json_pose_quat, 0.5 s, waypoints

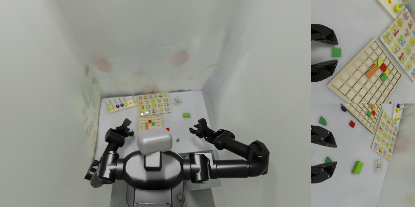R 381 -310 134, 58 33 -75, 50 -87 0, 36. L 381 212 35, 39 -31 -87, -64 -77 -1, 39. Camera -120 -21 1444, 49 1 -87, 0 -100 -1
{"right": {"position": [0.381, -0.310, 0.134], "rotation": [0.091, -0.903, -0.242, -0.344], "gripper": 0.036}, "left": {"position": [0.381, 0.212, 0.035], "rotation": [0.084, 0.909, -0.327, 0.245], "gripper": 0.039}}

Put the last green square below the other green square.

{"right": {"rotation": [0.092, -0.903, -0.239, -0.345], "gripper": 0.037}, "left": {"position": [0.381, 0.209, 0.014], "rotation": [0.086, 0.909, -0.327, 0.244], "gripper": 0.038}}
